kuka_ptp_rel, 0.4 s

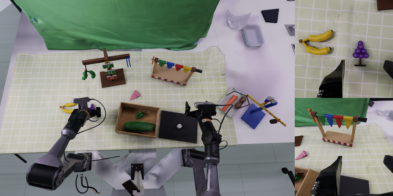R joints -15 45 -27 22 20 -30, 257 -310 194, 82 0 -57, 0 -100 -1, 98. L joints -15 74 -34 14 34 -27, 257 262 66, 34 3 -94, 7 -100 0, 88. Camera 22 1 1045, 30 -7 -95, -4 -100 6

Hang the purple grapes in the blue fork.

R: GRIP(98.6)
L: PTP_REL {A1 0.48, A2 5.29, A3 1.94, A4 1.96, A5 -6.67, A6 -2.31}
L: GRIP(64.5)
